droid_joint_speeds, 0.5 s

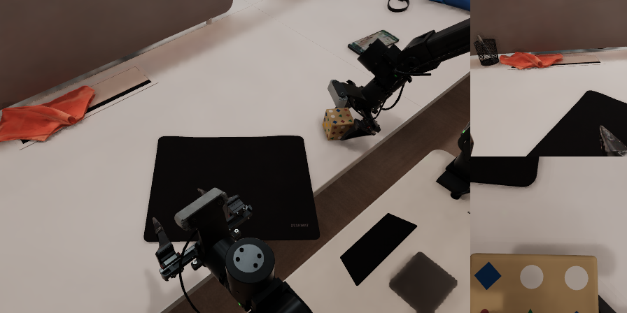R joints 11 83 36 -18 -25 -41, 274 -177 26, 28 49 -83, 84 -54 -3, 73. L joints 1 1 1 -2 -2 1, 246 303 165, 100 1 -6, 1 -100 -1, 87. Camera -59 442 704, 49 -41 -77, -64 -77 0

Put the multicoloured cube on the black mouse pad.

[0.01, -0.01, 0.00, -0.01, 0.02, -0.01, 0.81, 0.00, 0.00, 0.00, 0.00, 0.00, 0.00, 0.00]
